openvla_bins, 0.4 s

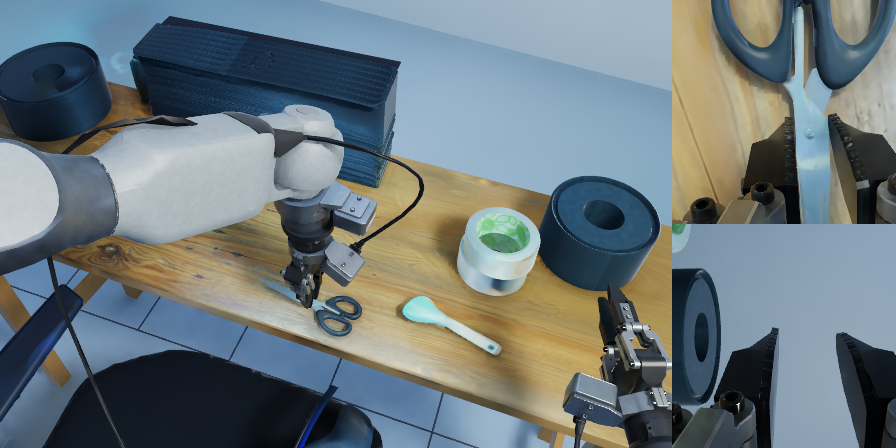R 308 83 700, 2 -76 66, 0 -66 -76, 27. L -40 111 924, -2 64 77, -46 67 -58, 15. Camera 785, 0 -66 -75

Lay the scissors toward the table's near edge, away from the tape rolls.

128 128 128 128 128 128 72 128 128 128 128 128 128 81
